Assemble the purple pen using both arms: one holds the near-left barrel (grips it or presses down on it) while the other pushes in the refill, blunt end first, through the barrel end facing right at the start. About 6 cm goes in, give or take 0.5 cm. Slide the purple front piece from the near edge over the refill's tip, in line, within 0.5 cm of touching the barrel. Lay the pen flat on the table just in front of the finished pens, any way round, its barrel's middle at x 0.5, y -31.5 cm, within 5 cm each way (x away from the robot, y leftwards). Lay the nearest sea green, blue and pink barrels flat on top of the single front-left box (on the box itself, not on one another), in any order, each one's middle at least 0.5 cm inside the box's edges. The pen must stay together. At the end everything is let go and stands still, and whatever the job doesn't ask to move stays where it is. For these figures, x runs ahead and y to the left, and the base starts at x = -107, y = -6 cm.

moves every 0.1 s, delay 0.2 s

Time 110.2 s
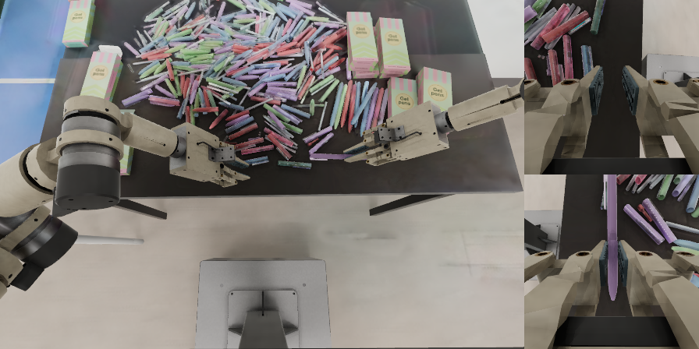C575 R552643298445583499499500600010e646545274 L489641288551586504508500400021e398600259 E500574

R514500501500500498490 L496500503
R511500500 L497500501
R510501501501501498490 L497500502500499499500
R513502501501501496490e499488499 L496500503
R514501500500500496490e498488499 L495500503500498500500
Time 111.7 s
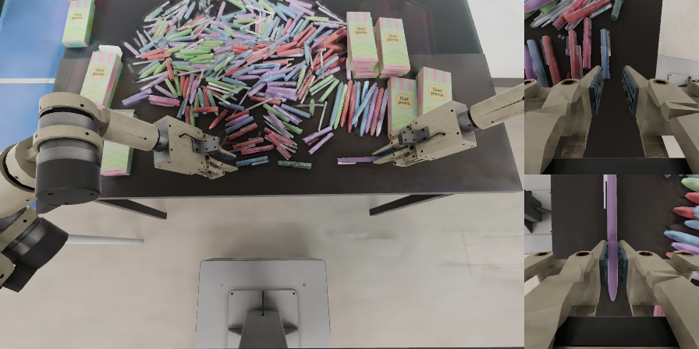C575 R569647298463593500498500600010e643534273 L481641294552585510518500402021e392602258 E500574

R496505500
R496504500
R496503500
R498501500500500500514
R499500500500500500514
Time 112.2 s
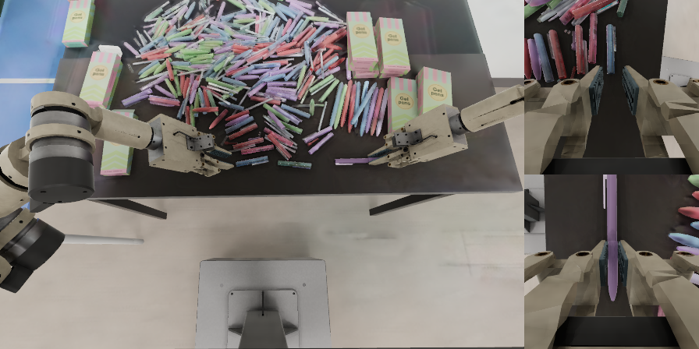C575 R567649298463593500498500600010e641535274 L480641294552585510519500402021e390602257 E500574

R500500500500501500512
hold
hold
hold
hold
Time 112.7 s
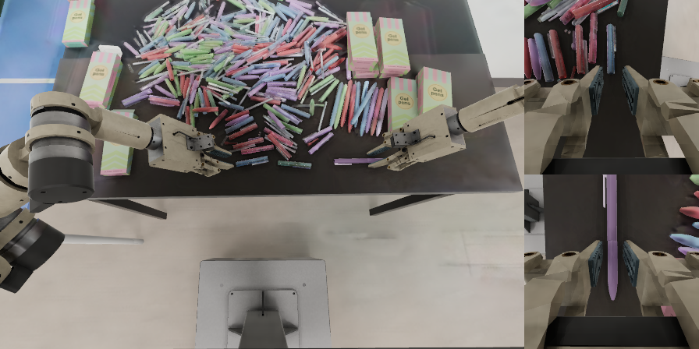C575 R567650298463593500499500600023e641535274 L480641294552585510520500402021e390602257 E500574

R501494500
R502489500
R502490501
R503491501
R504492500
R504492500
R503493501
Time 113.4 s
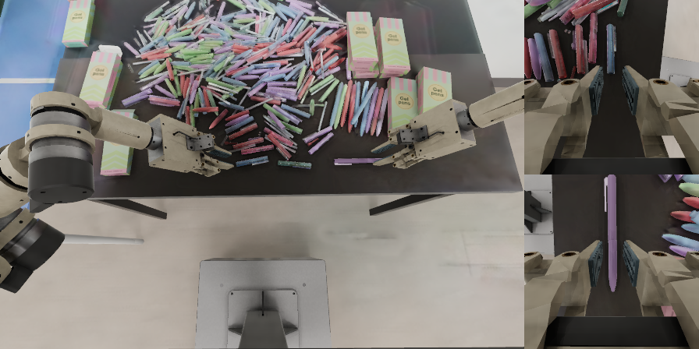C575 R569645298463593500499500600023e642532273 L480641294552585510520500402021e390602257 E500574

R503494501
R503494500
R503494500
R502495500
R502496501
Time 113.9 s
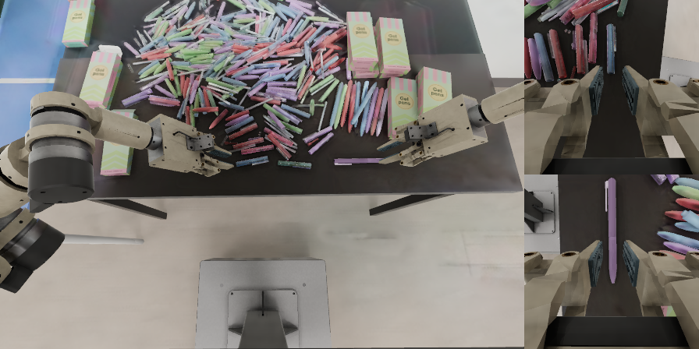C575 R570641298463593500499500600023e644530271 L480641294552585510520500402021e390602257 E500574

R502496501
R502496500
R501497500
R501497500
R501497500
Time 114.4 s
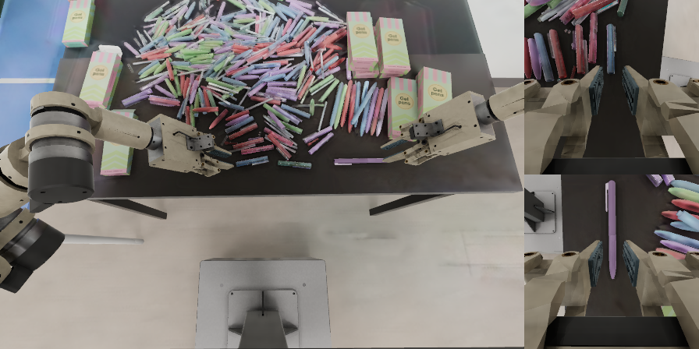C575 R572639298463593500499500600023e645529270 L480641294552585510520500402021e390602257 E500574

R501498501
R501498501
R501497500
R501497500
R501498500
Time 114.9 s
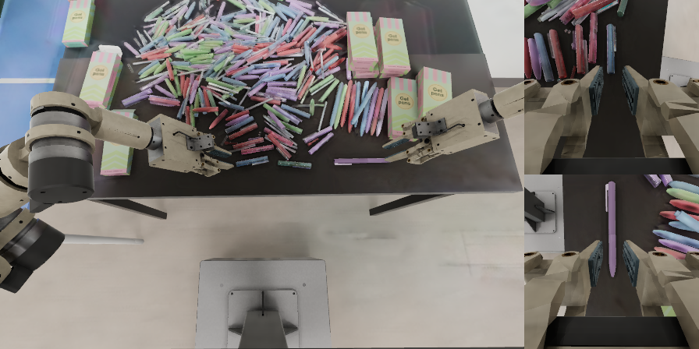C575 R572638298463593500499500600023e646528270 L480641294552585510520500402021e390602257 E500574

R501498500
R501498500
R501498500
R501498500
R501497501
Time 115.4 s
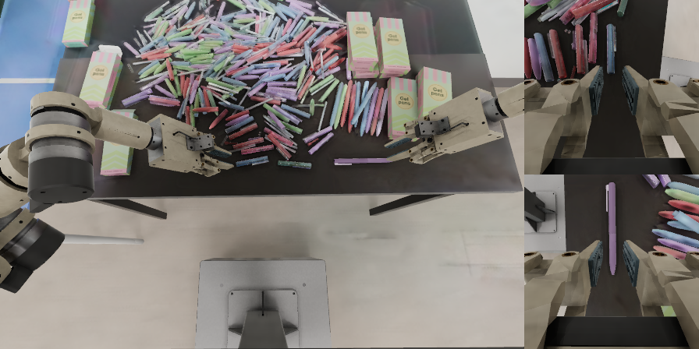C575 R573637298463593500499500600023e646527269 L480641294552585510520500402021e390602257 E500574

R501498501
hold
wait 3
L506502502
L511504503
L513504502
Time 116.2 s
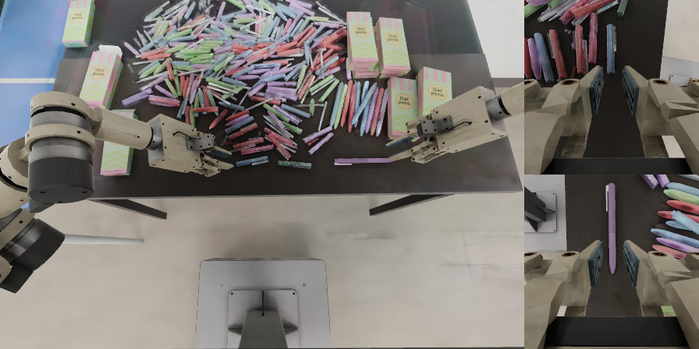C575 R573636298463593500499500600023e647527269 L480641295552585510520500402021e390602257 E500574

L511504502
L510505502500499500500
L512505502
L512505502
L509507502
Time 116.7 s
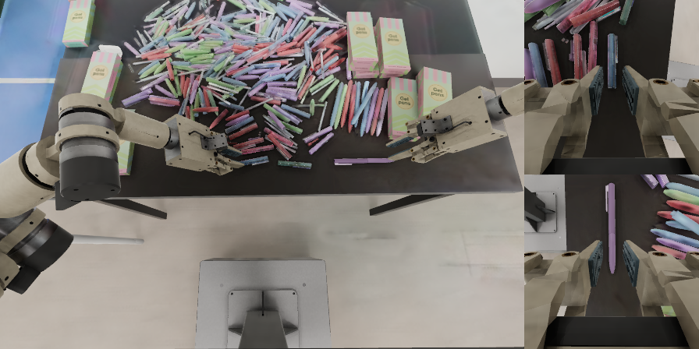C575 R573636298463593500499500600023e647527269 L487644296552585511521500402021e395602257 E500574

L508508501
L505508500
L501508500
L500507500
L500505500
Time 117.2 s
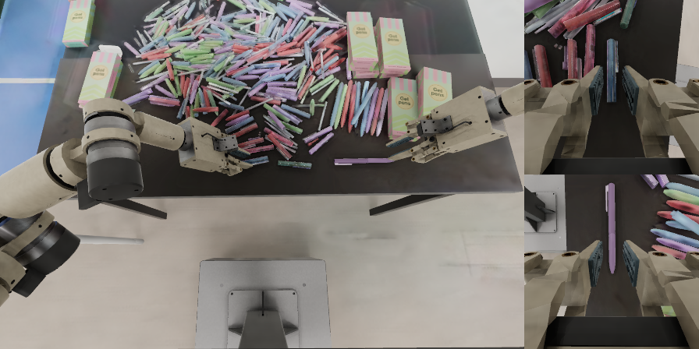C575 R573636298463593500499500600023e647527269 L490648297552585511521500402021e398603257 E500574

L500504500
L500503500
L500501500500500500479
L500500500500500500479
L500500500500500500490
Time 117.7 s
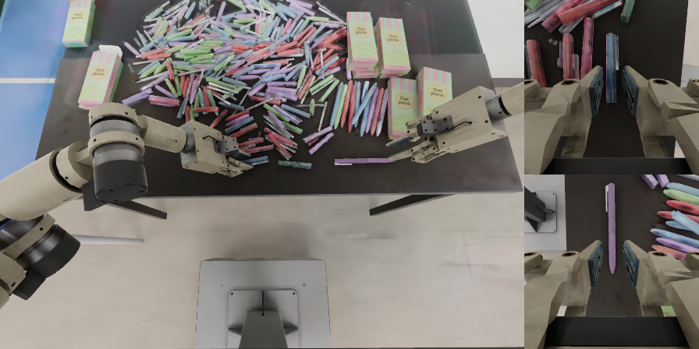C575 R573636298463593500499500600023e647527269 L490649297552585511521500402011e398603256 E500574

L500500500500500500491
L500500500500500500491
L500496500
L500492500
L501489501
L501487501
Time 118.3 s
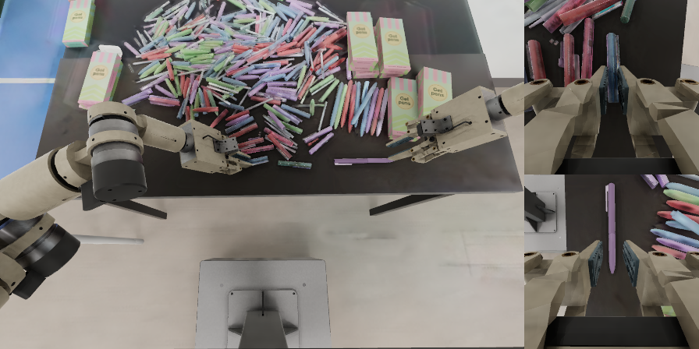C575 R573636298463593500499500600023e647527269 L490648297552585511521500402010e398603257 E500574

L500485500
L500485500
L501486500
L501486500
L500490500
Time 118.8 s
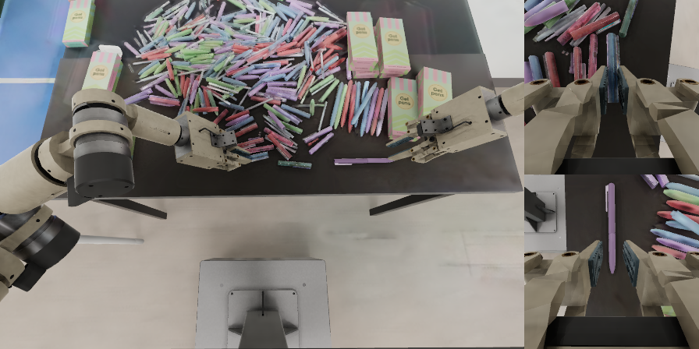C575 R573636298463593500499500600023e647527269 L490641297552585511521500402010e399600259 E500574

L500496500
hold
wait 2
L497500503e500499501
L488501510500500502491e496498502
L475503519501500504491e492498503
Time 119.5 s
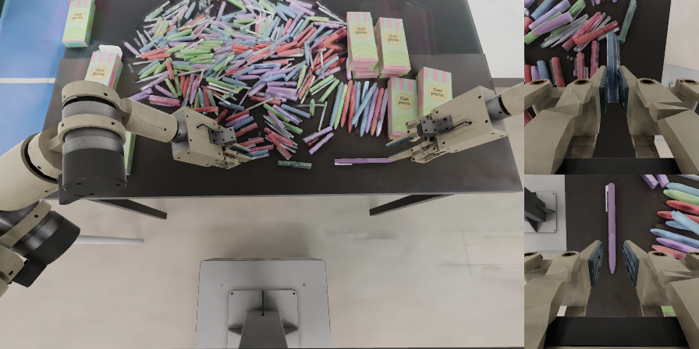C575 R573636298463593500499500600023e647527269 L490638297552585511521500402010e398599260 E500574

L463503525501501504491e486498502
L453503528501501504491e482498502
L445503530500501505491e479497502
L438502529499502504491e478495503
L435499525499503503491e475496501
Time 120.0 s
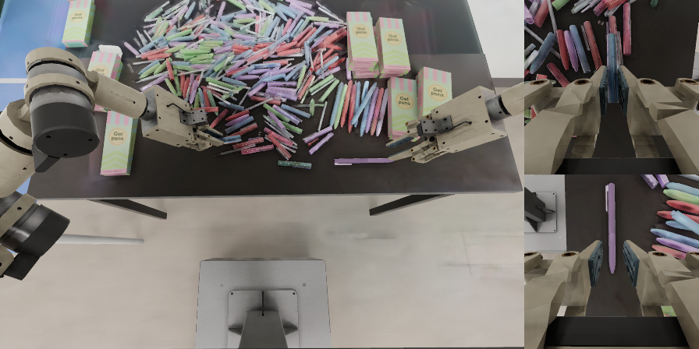C575 R573636298463593500499500600023e647527269 L467640310545589511519502402010e391597261 E500574

L433498520499503502491e474495501
L436496514499504500491e475495499
L438494509498506499491e476494499
L444492504499506497491e477494499
L450491501500505496491e478496497
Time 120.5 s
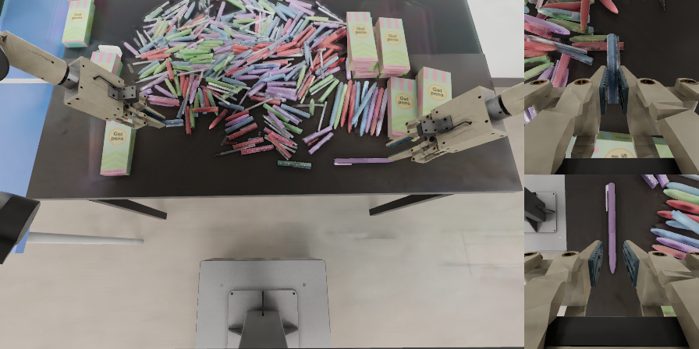C575 R573636298463593500499500600023e647527269 L432639319543590504510500400010e378595262 E500574

L457492498500506495491e481495498
L465491496500506495491e484495498
L473492496500504495491e487496498
L481494497501503496491e490498498
L490496498e495499498
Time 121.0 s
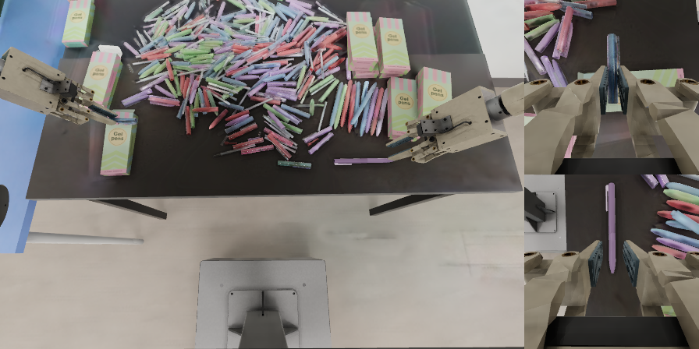C575 R573636298463593500499500600023e647527269 L410634317552586499499499400010e369592260 E500574

L496498499e498500500
hold
hold
hold
hold
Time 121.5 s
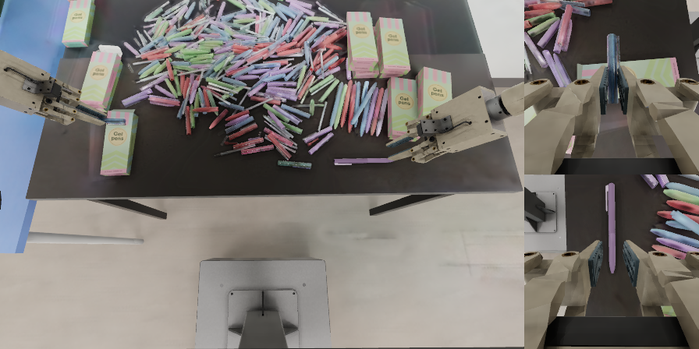C575 R573636298463593500499500600023e647527269 L407633317553585499498500400010e367592260 E500574

L500506500
L500512500
L500514500
L500514500
L500512499
L500511499
L500509500
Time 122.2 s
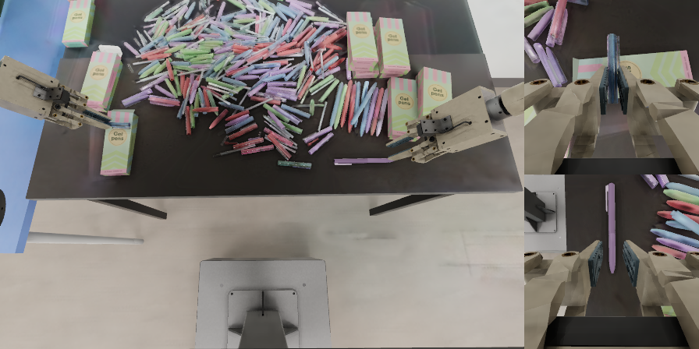C575 R573636298463593500499500600023e647527269 L407640317553585499498500400010e367594258 E500574

L500507500
L500506500
L500505499
L500503499
L500502500
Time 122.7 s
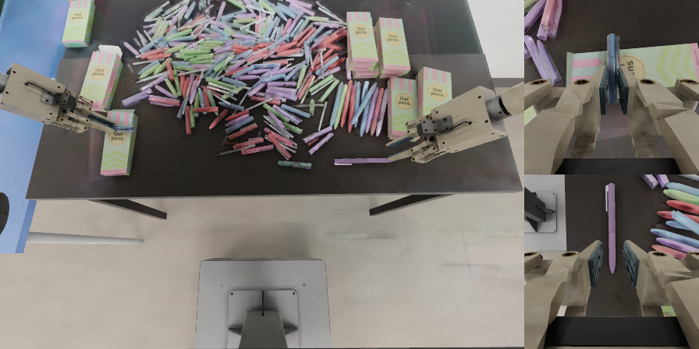C575 R573636298463593500499500600023e647527269 L407643317553585499498500400010e367595257 E500574

L500501500500500499514
L500500500500500499512
L500500500500500500509
hold
hold
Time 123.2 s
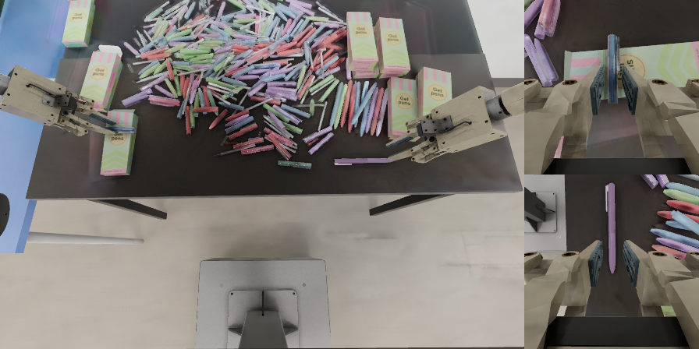C575 R573636298463593500499500600023e647527269 L407644317553585499498500400021e367596257 E500574

hold
L500494500
L500488500
L500486501
L500486501
L500486500
L500492500
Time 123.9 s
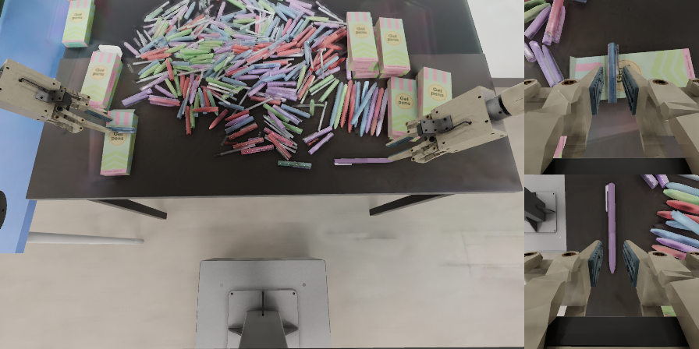C575 R573636298463593500499500600023e647527269 L407639317553585499498500400021e367594258 E500574

hold
hold
hold
L503501501e502500501
L510503503500498502500e505500502
L520505506499496504500e509501503
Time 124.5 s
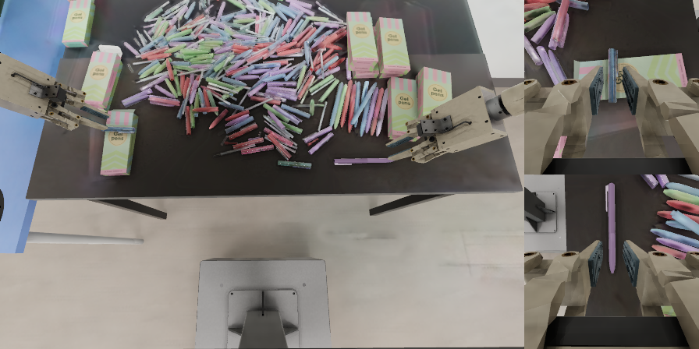C575 R573636298463593500499500600023e647527269 L407637317553585499498500400021e368593259 E500574

L531507507499496504500e514501505
L541507507500495504500e518503504
L550507505501494504500e521504504
L557506501501494503500e522504503
L565506496502495502500e525504503
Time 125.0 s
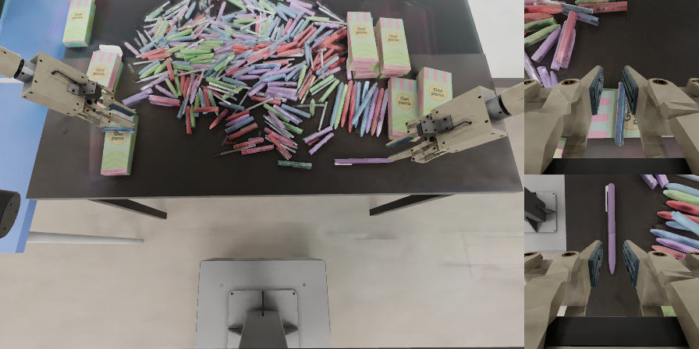C575 R573636298463593500499500600023e647527269 L423640321547588503507500400021e374594261 E500574

L569504491502496500500e526504502
L571503484501497499500e527503502
L571501478501497497500e526503501
L566499474500498496500e523503499
L557499473499499496500e521502499
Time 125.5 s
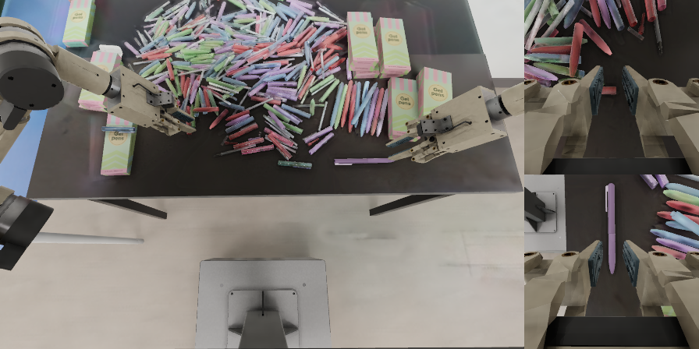C575 R573636298463593500499500600023e647527269 L464641315547588511518502402021e388596262 E500574

L547498475500500496500e517502499
L535498479500500497500e513501499
L520499487e508500499
L508500495e503500500
hold
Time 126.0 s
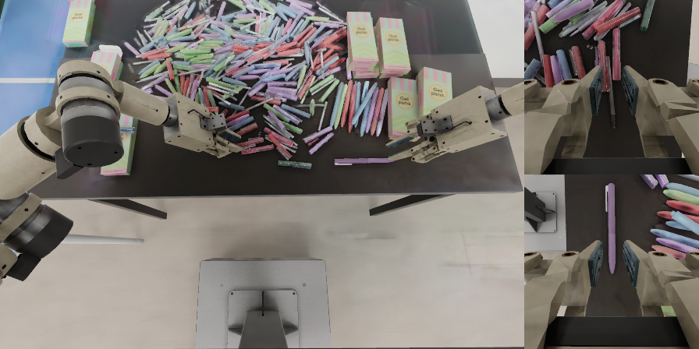C575 R573636298463593500499500600023e647527269 L486641304552585511519501402021e396597262 E500574

hold
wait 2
L505502500
L511504501
L513504501
L513504501
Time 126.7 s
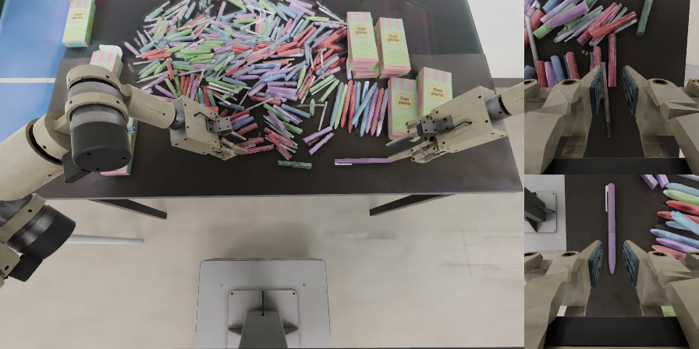C575 R573636298463593500499500600023e647527269 L489641304552585511519501402021e398597262 E500574

L507502500
L507503500
L511505501
L512505501
L508503500
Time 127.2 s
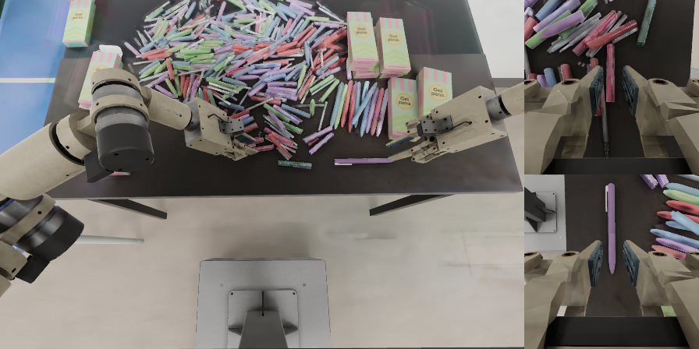C575 R573636298463593500499500600023e647527269 L495644304552585511519500402021e403596262 E500574

L506505500
L508508501
L505508500
L501507500
L500505500
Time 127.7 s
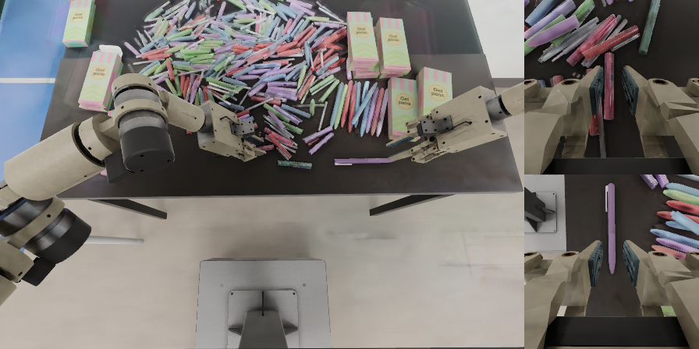C575 R573636298463593500499500600023e647527269 L499647305552585511519501402021e407596261 E500574

L500504500
L500504500
L500503500
hold
L500501500
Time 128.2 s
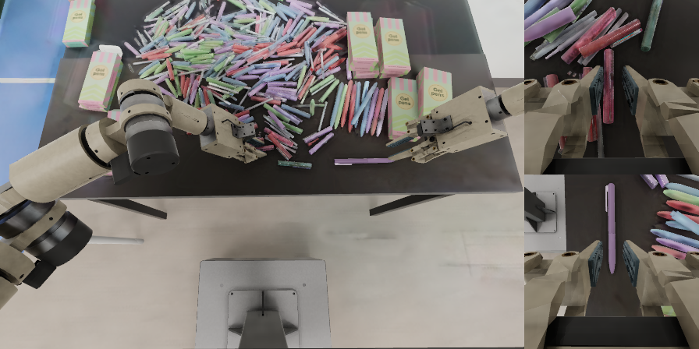C575 R573636298463593500499500600023e647527269 L499649305552585511519500402021e407597261 E500574

hold
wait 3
L500501500500500500479
L500501500500500500479
L500500500500500500490
L500500500500500500491e497497503
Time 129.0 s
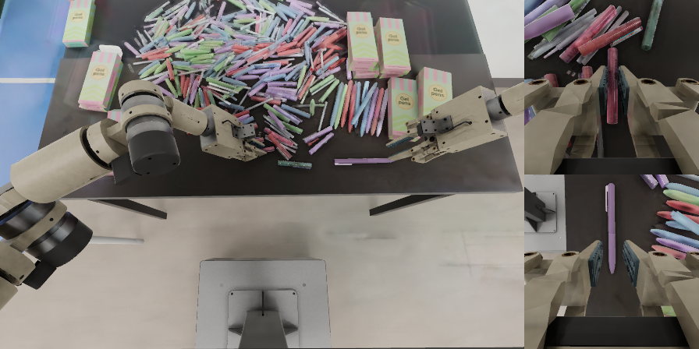C575 R573636298463593500499500600023e647527269 L499650305552585511519501402010e407597261 E500574

L500500500500500500491
L500500500500500500491
L500496500
L500492500
L501488500
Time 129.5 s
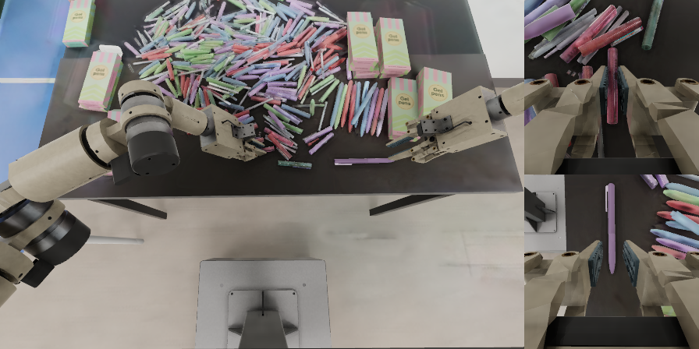C575 R573636298463593500499500600023e647527269 L499649305552585510519500402010e406596261 E500574

L501486500
L500486500
L500486500
L501486500
L501486500
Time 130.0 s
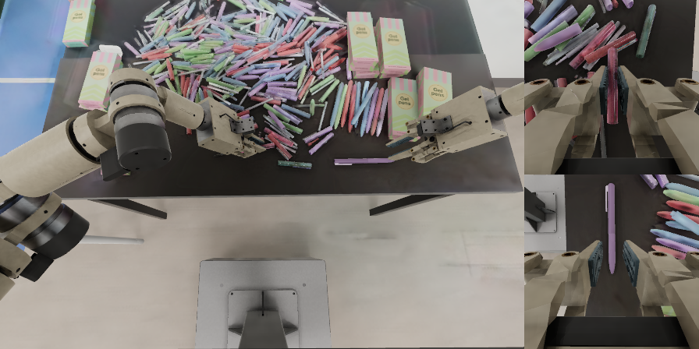C575 R573636298463593500499500600023e647527269 L499643305552585510519500402010e406594263 E500574

L501490500
L501495500
hold
hold
hold
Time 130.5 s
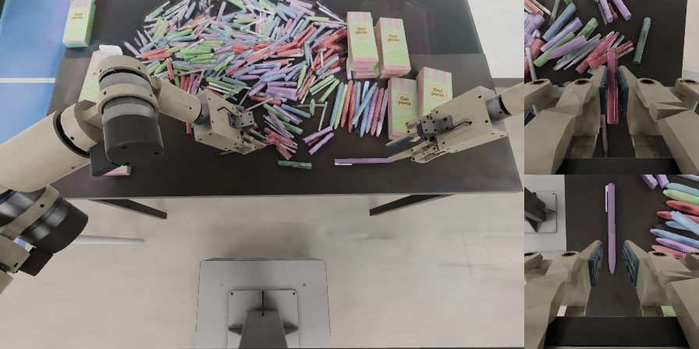C575 R573636298463593500499500600023e647527269 L499638305552585510519501402010e407592265 E500574

hold
hold
L496500502e498500500
L483501507500501501491e492502500
L468501513e485504500
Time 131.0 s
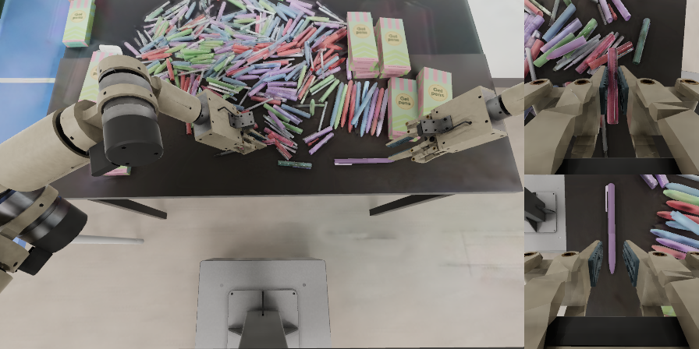C575 R573636298463593500499500600023e647527269 L498638305552585510519500402010e405592265 E500574

L454501517499502502491e479506499
L441502518499503502491e475507497
L433502517499503501491e470509495
L426502513499504501491e468508494
L422501507499505501491e467508492
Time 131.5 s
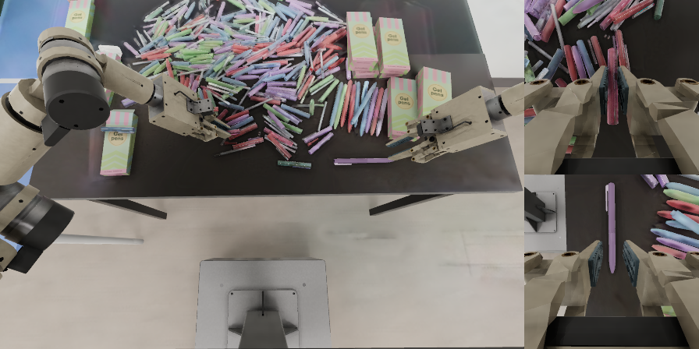C575 R573636298463593500499500600023e647527269 L474639312550586507514500401010e395595263 E500574

L423500502499505500491e467508490
L426499497500505498491e468507488
L432499492500505498491e471507487
L438498490500505498491e474505488
L450497489501504497491e479504489
